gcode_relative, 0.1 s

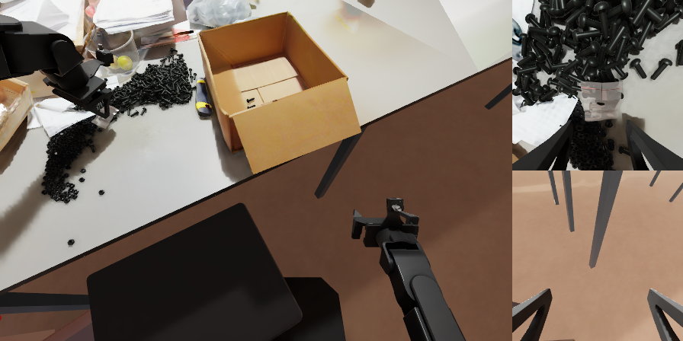R 421 -292 -135, 82 -11 -56, -3 -99 14, 99. L 626 423 46, 6 13 -99, -41 -90 -14, 53. Base. Camera 218 24 455, 50 1 -87, 0 -100 -1

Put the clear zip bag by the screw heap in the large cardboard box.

T2 G91 G1 X-0.3 Y0.4 Z-2.7 A-0.5 B0.1 C0.0 S52.8
